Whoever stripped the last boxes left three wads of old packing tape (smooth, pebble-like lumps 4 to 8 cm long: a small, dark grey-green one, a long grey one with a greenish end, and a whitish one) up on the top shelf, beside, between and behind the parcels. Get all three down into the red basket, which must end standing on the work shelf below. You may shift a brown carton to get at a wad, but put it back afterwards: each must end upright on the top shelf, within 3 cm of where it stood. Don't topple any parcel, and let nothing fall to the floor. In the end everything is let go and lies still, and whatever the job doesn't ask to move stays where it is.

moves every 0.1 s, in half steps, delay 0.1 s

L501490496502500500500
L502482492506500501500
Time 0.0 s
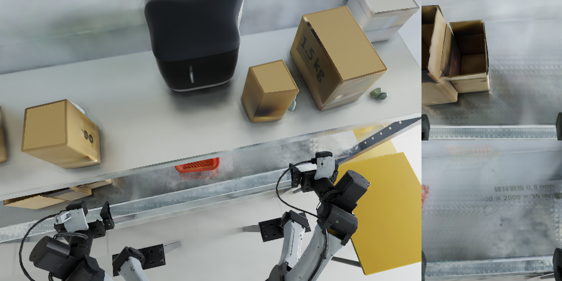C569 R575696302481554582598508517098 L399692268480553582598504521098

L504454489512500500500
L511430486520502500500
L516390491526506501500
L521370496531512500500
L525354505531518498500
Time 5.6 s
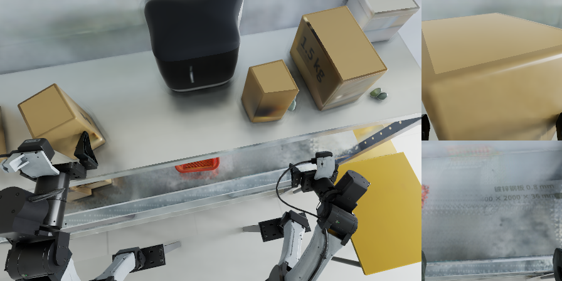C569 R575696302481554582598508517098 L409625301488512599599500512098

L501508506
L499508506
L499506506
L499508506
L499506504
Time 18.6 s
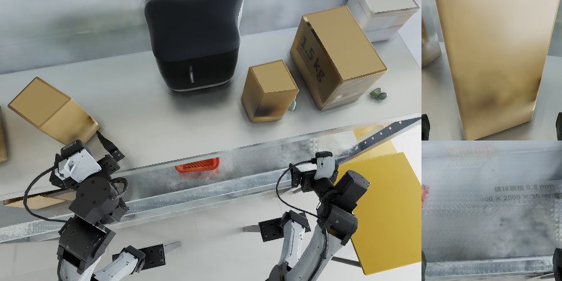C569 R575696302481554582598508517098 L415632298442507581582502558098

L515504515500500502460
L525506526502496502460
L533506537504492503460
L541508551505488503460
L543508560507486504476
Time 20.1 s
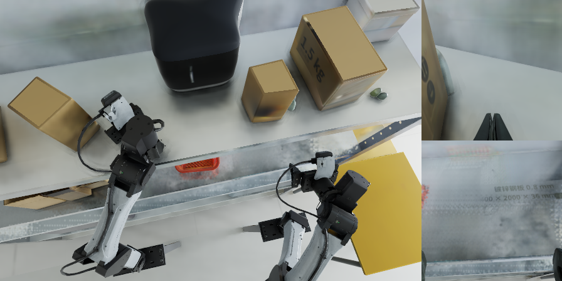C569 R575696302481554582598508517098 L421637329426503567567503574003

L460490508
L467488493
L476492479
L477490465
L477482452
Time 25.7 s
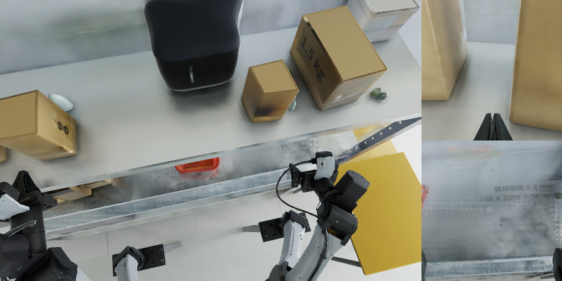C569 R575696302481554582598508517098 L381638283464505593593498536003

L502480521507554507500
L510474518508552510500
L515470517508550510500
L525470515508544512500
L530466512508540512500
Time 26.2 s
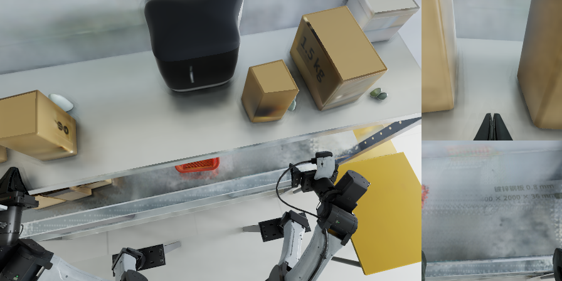C569 R575696302481554582598508517098 L374639286483506598598494517003

L531472510508530512500
L525476509506524509500
L519482506504518509500
L515486505503514507500
L513486505503512505500
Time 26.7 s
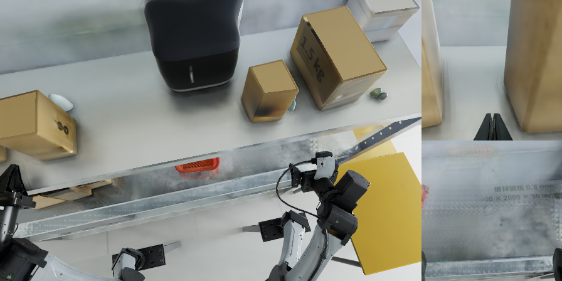C569 R575696302481554582598508517098 L376638287491504600600497509003

L511486504503512505500
L509488504503510505500
L507492504502508502500
L504494501
hold
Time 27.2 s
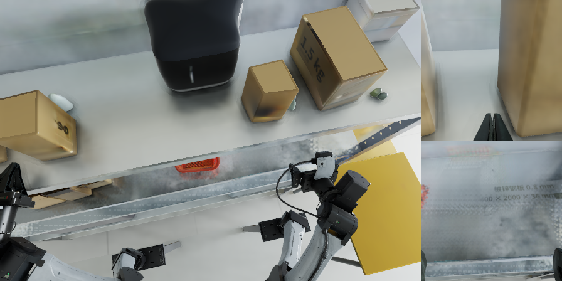C569 R575696302481554582598508517098 L378636288497502600600499503003

hold
hold
L498504500
L498504500
L498504500
L498504500
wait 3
L496504509
L496504520
L496502532
L493502544500502500500
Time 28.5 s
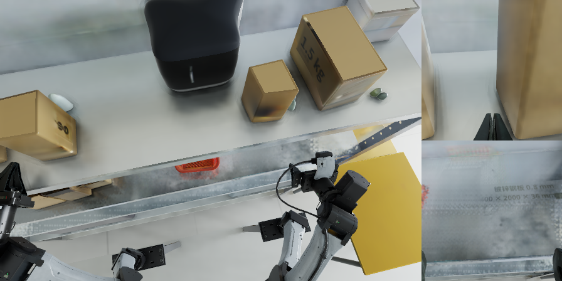C569 R575696302481554582598508517098 L378636289497503600600499503003

L492500547
L492494547502502502500
L495488546
L497482546505502505500
L499484547505502505500
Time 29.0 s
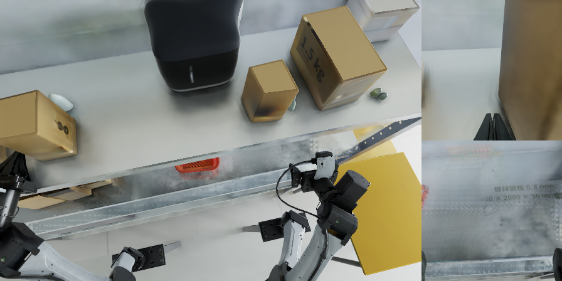C569 R575696302481554582598508517098 L376638299500504600600497501003

L499484547505504505500
L501484545505506503500
L505482546505508503500
L514482542505512503500
L521482539505516503500
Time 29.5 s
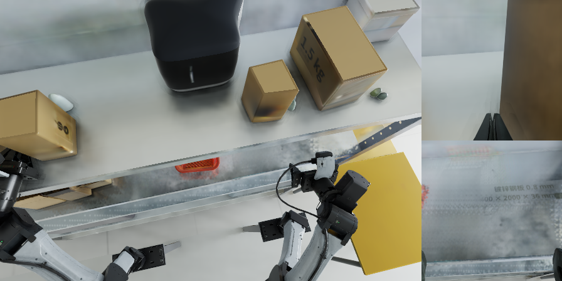C569 R575696302481554582598508517098 L376638307504504600600498496003

L527484530504518503500
L532484525504520503500
L539484518504522503500
L543488517504524501500
L548490514504526501500
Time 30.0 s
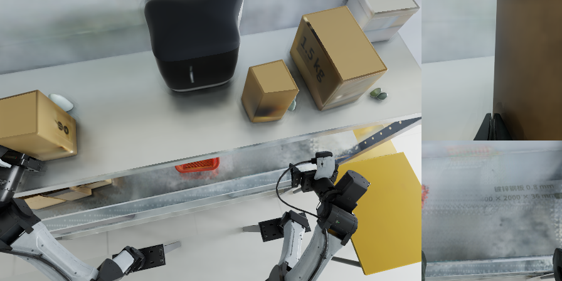C569 R575696302481554582598508517098 L379637312512504599599498488003

L552490513504530501500
L559490510504532501500
L564488507504532503500
L571488504504534503500
L575488501504534503500
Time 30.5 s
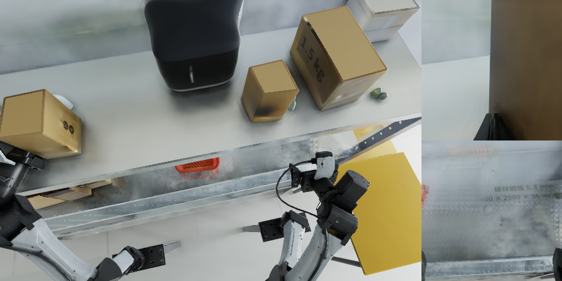C569 R575696302481554582598508517098 L384638314522503598598498478003

L576488497504534503500
L579488494504534503500
L580490490502532502500
L582490486502530500500
L583490482502528500500
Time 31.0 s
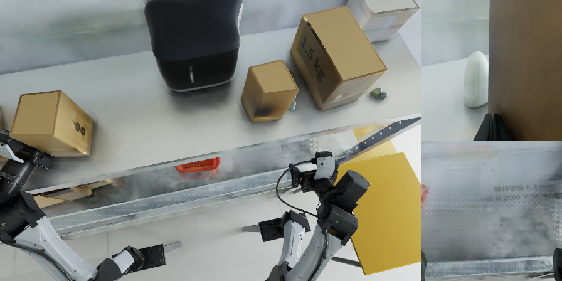C569 R575696302481554582598508517098 L392638315533503594594498467003

L586488477502524500500
L584490477502522500500
L583492476502520500500
L574496478500516500500
L567498481500512500500
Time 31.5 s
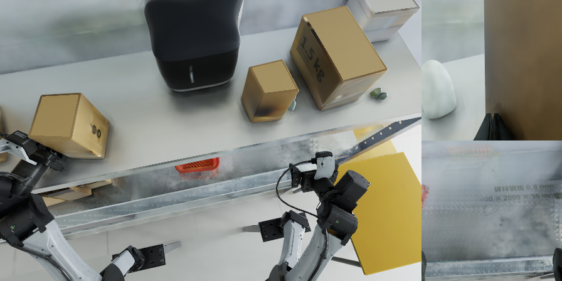C569 R575696302481554582598508517098 L403636312541502591591500459003

L559500483500510498500
L550500486498508498500
L537498487498506498500
L528498492500506498500
L524498493500506498500
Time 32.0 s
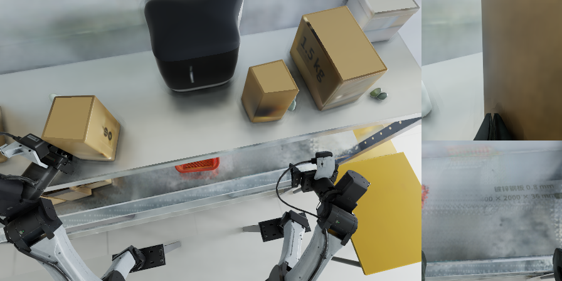C569 R575696302481554582598508517098 L409636311542502591591500458003

L524498493500508498500
L524496493500508500500
L522496492500508500500
L520496494500506500500
L516496493
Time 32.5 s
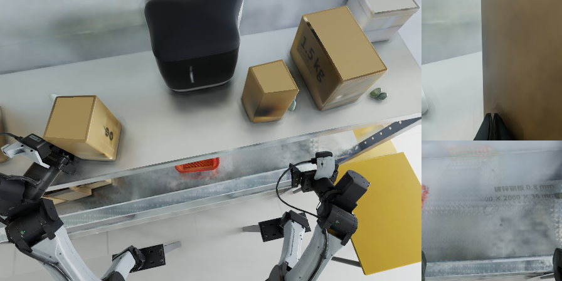C569 R575696302481554582598508517098 L410636311543502590590499457003

L511496494
L507498495
L505498497
L503498496
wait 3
L492498498500498500500
L484498499498494502500
L467498501496484501500
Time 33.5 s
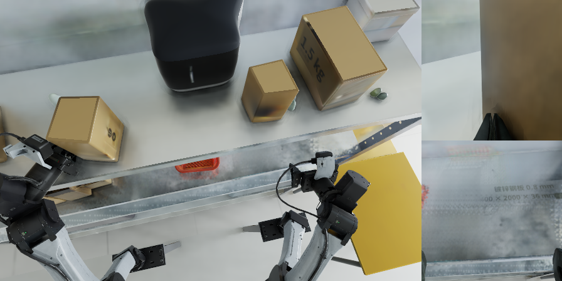C569 R575696302481554582598508517098 L412636310544503590590499456003

L451498508495476503500
L427502520491464504500
L406506532487454505500
L397516542483448503500
L401524543482446500500
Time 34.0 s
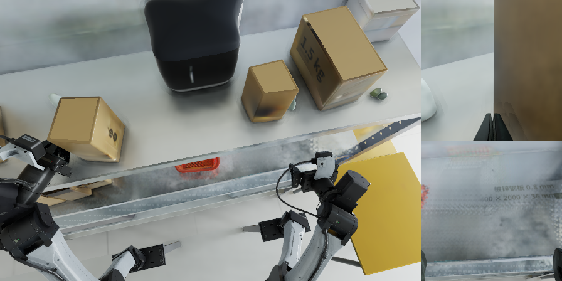C569 R575696302481554582598508517098 L407632310533506594594501466003

L414528540482450500500
L425524536483454503500
L438520534485460503500
L443522531487462501500
L445522530487464501500
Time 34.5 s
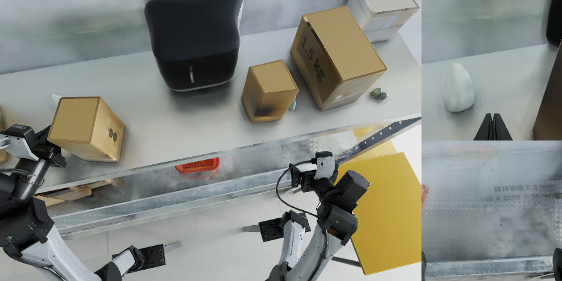C569 R575696302481554582598508517098 L399633313514513598599499486003

L448522526489468502500
L452516525491470502500
L454518523492472500500
L457516522494478501500
L459516520494480501500
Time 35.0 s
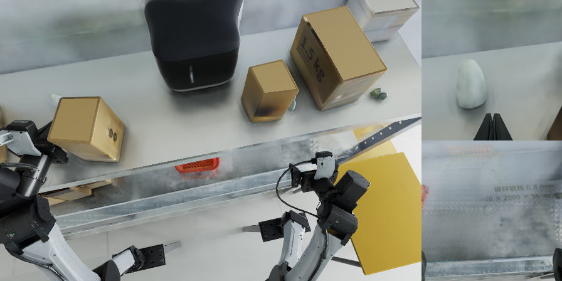C569 R575696302481554582598508517098 L397633314505516599600500495003

L461514519496484501500
L464512517496486501500
L466512517498486502500
L466512517498486502500
L471512514498488500500
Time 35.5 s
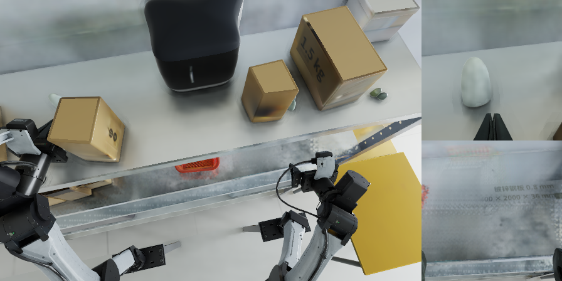C569 R575696302481554582598508517098 L395634315501518598600500499003

L477508512498492500500
L486504507
L495500505
L498496500
L502494498
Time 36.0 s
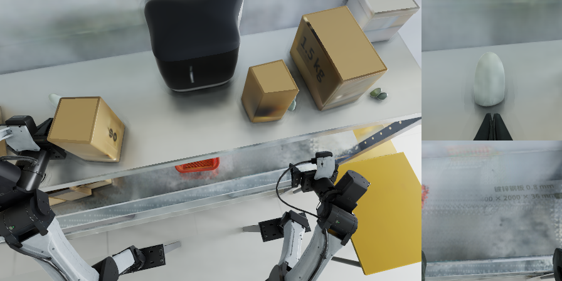C569 R575696302481554582598508517098 L392636317498519598600500502003

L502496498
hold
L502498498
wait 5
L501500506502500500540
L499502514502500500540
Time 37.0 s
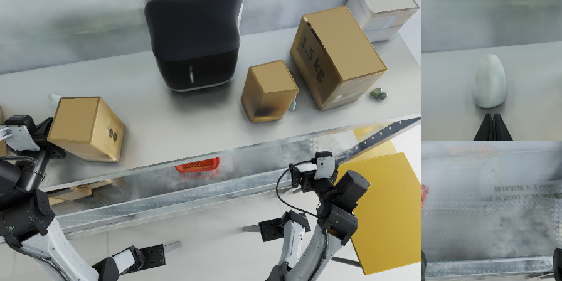C569 R575696302481554582598508517098 L392636317498519598600500502022

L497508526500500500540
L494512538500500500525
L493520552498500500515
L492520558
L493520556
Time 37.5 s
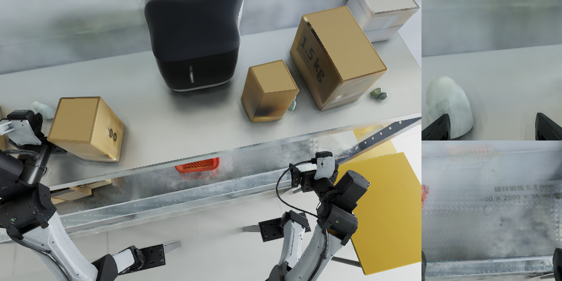C569 R575696302481554582598508517098 L392637323499519598600499501066

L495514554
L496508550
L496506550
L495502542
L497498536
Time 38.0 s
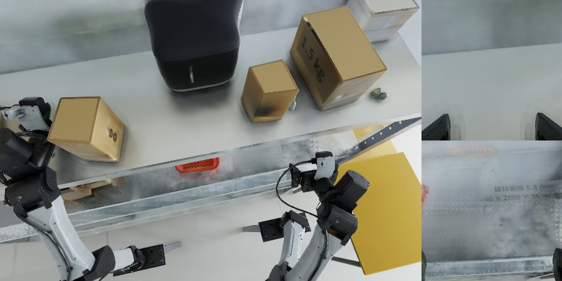C569 R575696302481554582598508517098 L391642333499520598600499501066

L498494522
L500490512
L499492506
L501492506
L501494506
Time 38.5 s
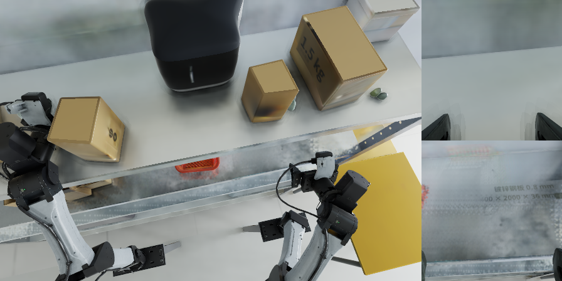C569 R575696302481554582598508517098 L391642335498520598600499502066

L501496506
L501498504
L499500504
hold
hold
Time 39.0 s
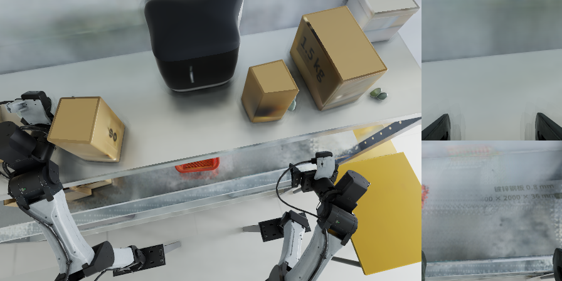C569 R575696302481554582598508517098 L391641336498519598600500502066

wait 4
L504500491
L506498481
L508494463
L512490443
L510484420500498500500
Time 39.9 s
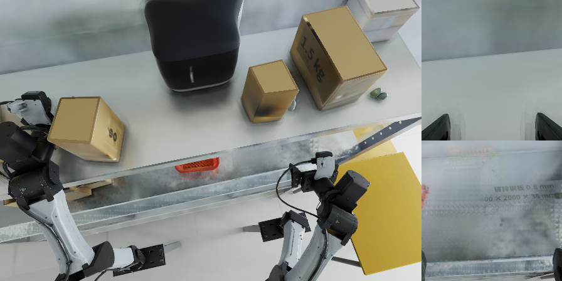C569 R575696302481554582598508517098 L392641334498519598600500502066

L509480408
L498486402498492500500
L493494405496486499500
L486508418493480496500
L474512427493472496500
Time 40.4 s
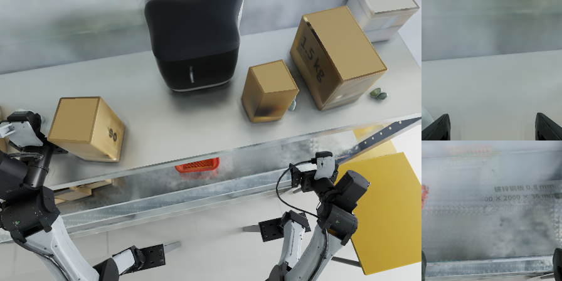C569 R575696302481554582598508517098 L393634317493515599600501507066

L459516443491464496500
L448520455491460494500
L441522468491460494500
L440520475493460494500
L445516480495466497500
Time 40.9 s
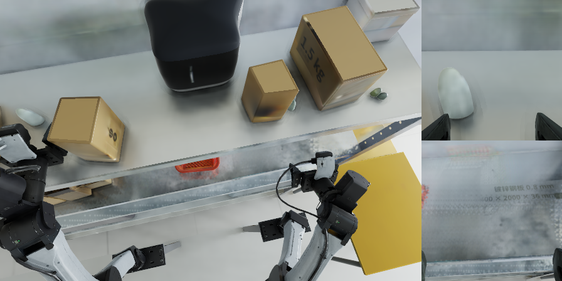C569 R575696302481554582598508517098 L386634310473516595596501527066

L451514488495472497500
L465514491495480497500
L475514493496488497500
L484512490496492497500
L488510489496494499500
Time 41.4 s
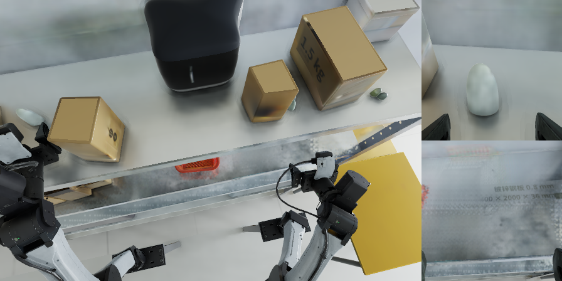C569 R575696302481554582598508517098 L381634309464517592593501536066

L490510490496494499500
L489510492496496499500
L491508492
L495508495
L501506496
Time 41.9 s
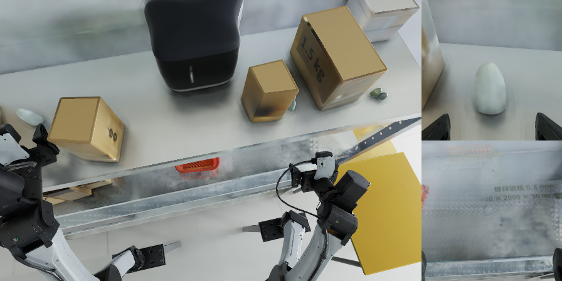C569 R575696302481554582598508517098 L379635308462518591592501539066

L502504498
hold
hold
hold
hold
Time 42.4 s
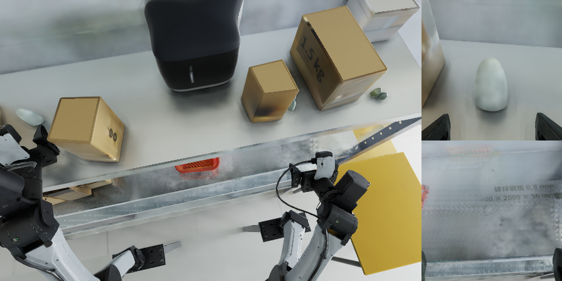C569 R575696302481554582598508517098 L380636308462519590592501539066

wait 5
L496502509
L490506518
L483510533
L475514550
L471518563
L470520567
L473514564
L478506559
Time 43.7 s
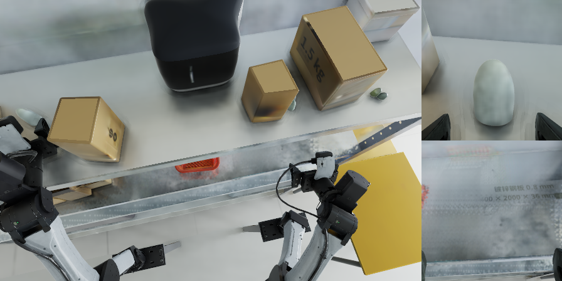C569 R575696302481554582598508517098 L375641316462522590592500539066

L484500550505500503500
L487496542507500504500
L492488527507500504500
L498486520507500504500
L501488516
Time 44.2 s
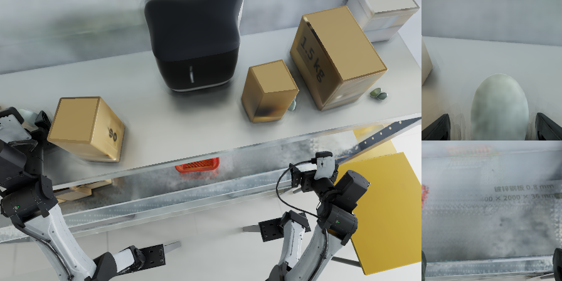C569 R575696302481554582598508517098 L372642321462521590592500539066

L501492516
L501492516
L501494516
L501494515
L501492506
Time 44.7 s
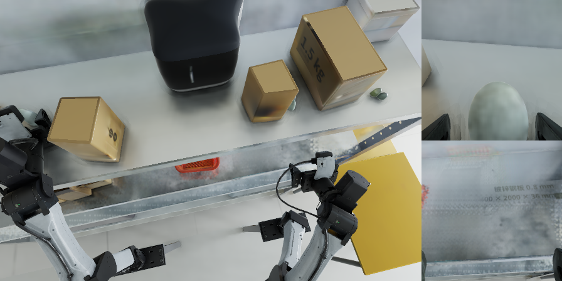C569 R575696302481554582598508517098 L372642323462520590592501539066

L502488500
L503490496
L502492498
hold
hold
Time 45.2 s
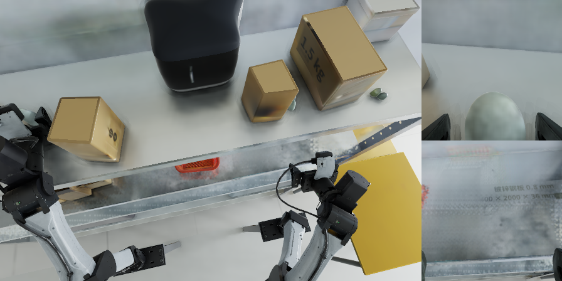C569 R575696302481554582598508517098 L372641324461518590592501539066

hold
hold
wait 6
L500504498498500498460
L500502498498500500460
L500502498498500500460
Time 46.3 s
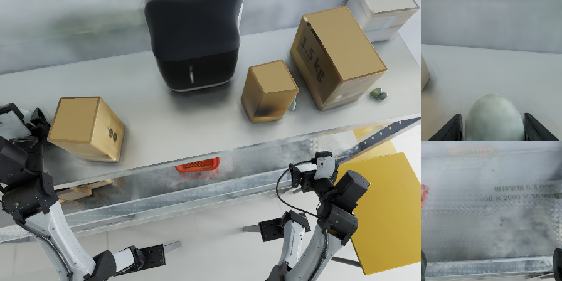C569 R575696302481554582598508517098 L372641324461518590592501539036

L500502500500500500465
L500504500500500500465
L500504500498500500465
L500504500
L500504500
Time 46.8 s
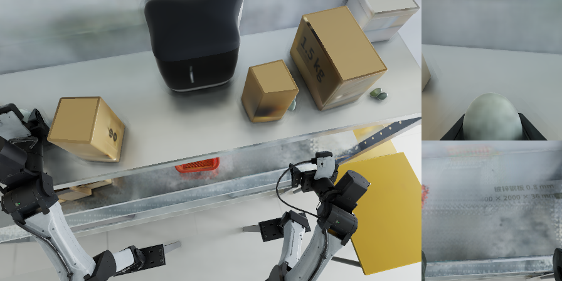C569 R575696302481554582598508517098 L372641323461519590592501539036

hold
hold
L501494494
L505484487
L514468470500498498490
L519458457
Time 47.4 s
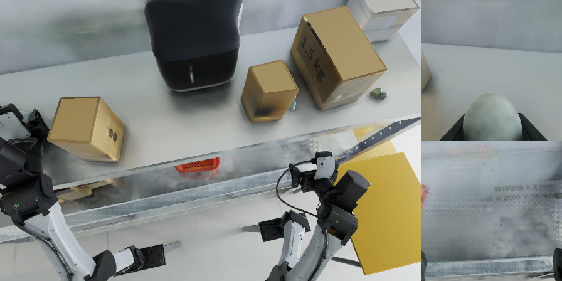C569 R575696302481554582598508517098 L373638322461519590592501539036

L531462439
L539470428497498495490
L549480418493498493490
L558474406495498495490
L563480401497498495490
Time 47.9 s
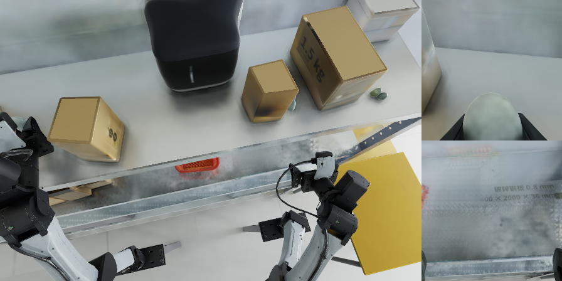C569 R575696302481554582598508517098 L381630310461519590592500539036

L565490401495496495490
L561500411495496495490
L555506423493496494490
L542514435493496496490
L534516444493496496490
